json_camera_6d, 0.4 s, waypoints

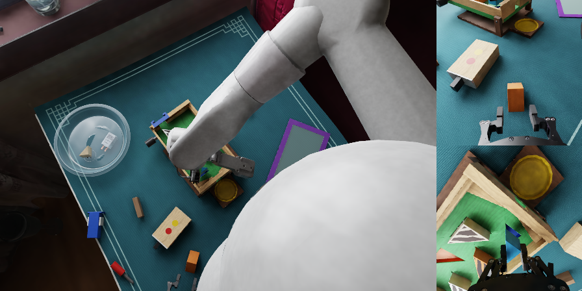R -56 68 841, -1 28 96, -13 95 -27, 19. L -87 369 809, 20 -68 70, 97 22 -6, 38. Camera 916, 0 -26 -97
{"right": {"position": [-0.056, 0.068, 0.841], "rotation": [0.992, 0.125, -0.027, -0.128, 0.953, -0.275], "gripper": 0.019}, "left": {"position": [-0.087, 0.369, 0.809], "rotation": [0.118, -0.695, -0.709, 0.973, 0.223, -0.056], "gripper": 0.038}}

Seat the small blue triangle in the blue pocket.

{"right": {"position": [-0.055, 0.070, 0.844], "rotation": [0.992, 0.118, -0.037, -0.124, 0.955, -0.270], "gripper": 0.006}, "left": {"position": [-0.086, 0.372, 0.809], "rotation": [0.115, -0.696, -0.709, 0.974, 0.219, -0.056], "gripper": 0.038}}
